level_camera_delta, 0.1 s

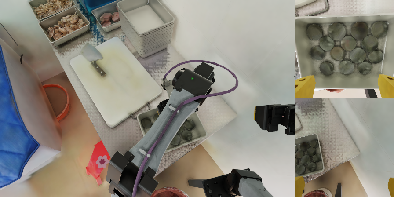R 336 392 163, -1 76 65, 100 -5 7, 93. L 96 573 228, -8 98 16, 94 2 35, 69. Camera 750, 0 90 44, 100 0 0

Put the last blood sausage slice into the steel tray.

R500500500 L501496501501501499501
